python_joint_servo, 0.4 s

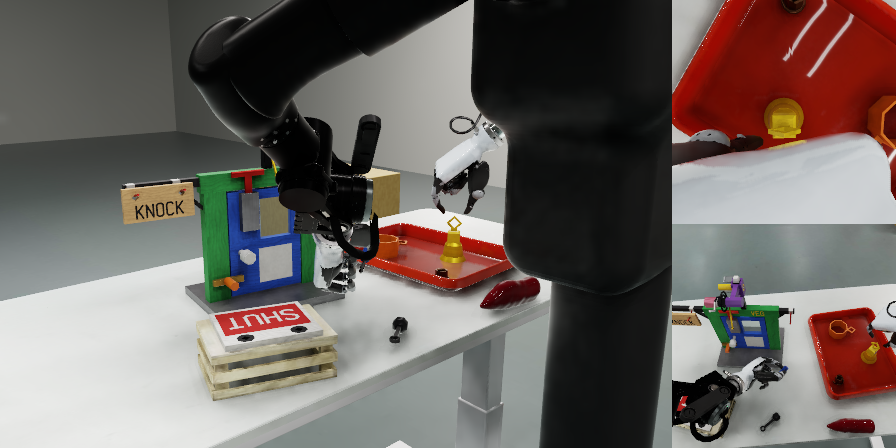R joints 61 -48 -3 70 -112 0 15, 440 -298 101, -10 14 -99, 80 60 0, 37, tips -29 102 192, -36 168 215, -42 112 160, -63 117 152, -84 123 145. L joints -54 17 11 -82 11 32 -2, 375 2 89, 7 -98 -20, 84 17 -52, 13, tips 23 124 188, 24 175 198, 32 129 148, 54 134 141, 75 138 136. Camera -334 658 391, 74 -62 -25, -64 -77 0
right.servo_j([1.064, -0.841, -0.057, 1.213, -1.957, 0.005, 0.259])
right.gripper.move(0.037)
right.move_thumb(-0.029, 0.102, 0.192)
right.move_index(-0.036, 0.168, 0.215)
right.move_middle(-0.042, 0.112, 0.160)
right.move_ring(-0.063, 0.117, 0.152)
right.move_little(-0.084, 0.123, 0.145)
left.servo_j([-0.944, 0.304, 0.196, -1.428, 0.190, 0.561, -0.034])
left.gripper.move(0.013)
left.move_thumb(0.023, 0.124, 0.188)
left.move_index(0.024, 0.175, 0.198)
left.move_middle(0.032, 0.129, 0.148)
left.move_ring(0.054, 0.134, 0.141)
left.move_little(0.075, 0.138, 0.136)

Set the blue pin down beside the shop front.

right.gripper.move(0.042)
right.move_thumb(-0.029, 0.103, 0.192)
right.move_index(-0.036, 0.167, 0.215)
left.servo_j([-1.025, 0.221, 0.353, -1.435, 0.687, 0.777, 0.252])
left.gripper.move(0.000)
